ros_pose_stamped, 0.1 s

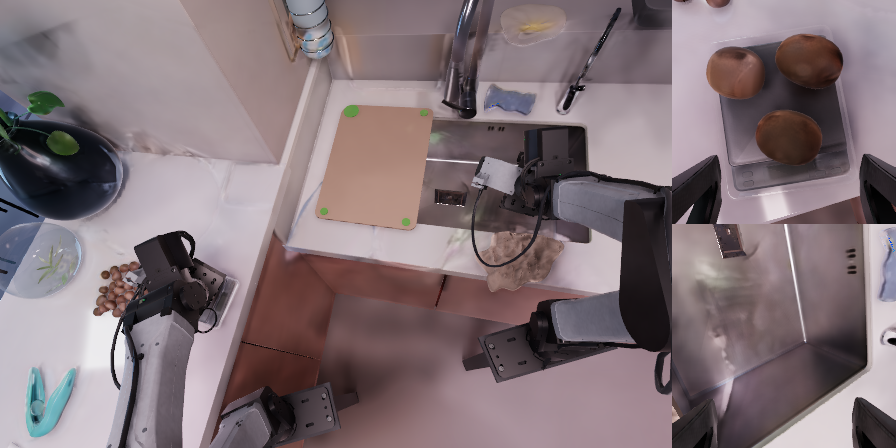R 304 -348 371, 51 -24 -83, 64 -54 55, 66. L 257 344 455, 37 39 -84, 73 -69 0, 69. Camera 3 -1 1080, 43 6 -90, -25 -95 -19
right_pose: {position: {x: 0.3037, y: -0.3483, z: 0.3710}, orientation: {x: 0.858, y: 0.422, z: 0.182, w: 0.229}}
right_gripper: {position: 0.0663}
left_pose: {position: {x: 0.2572, y: 0.3440, z: 0.4555}, orientation: {x: -0.881, y: -0.381, z: -0.257, w: 0.111}}
left_gripper: {position: 0.0689}

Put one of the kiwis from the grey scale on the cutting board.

right_pose: {position: {x: 0.2937, y: -0.3418, z: 0.3544}, orientation: {x: 0.863, y: 0.434, z: 0.186, w: 0.179}}
right_gripper: {position: 0.0658}
left_pose: {position: {x: 0.2572, y: 0.3441, z: 0.4554}, orientation: {x: -0.881, y: -0.381, z: -0.258, w: 0.112}}
left_gripper: {position: 0.0679}
